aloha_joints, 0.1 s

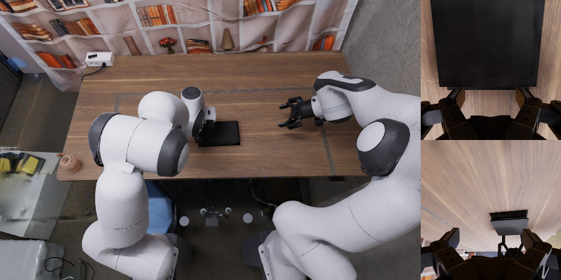R joints -58 28 39 -124 41 129 5, 539 -296 128, 15 73 -67, -98 20 0, 85. L joints -22 27 3 -128 -6 155 30, 513 76 27, -1 -2 -100, -100 -3 1, 68. Camera -24 15 1090, 43 0 -90, -2 -100 -2
[-0.391, 0.475, 0.055, -2.237, -0.108, 2.712, 0.522, 0.80, -1.014, 0.492, 0.674, -2.164, 0.707, 2.255, 0.079, 1.00]

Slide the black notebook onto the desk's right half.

[-0.494, 0.549, 0.063, -2.124, -0.076, 2.668, 0.402, 0.80, -1.014, 0.492, 0.669, -2.164, 0.706, 2.254, 0.076, 1.00]
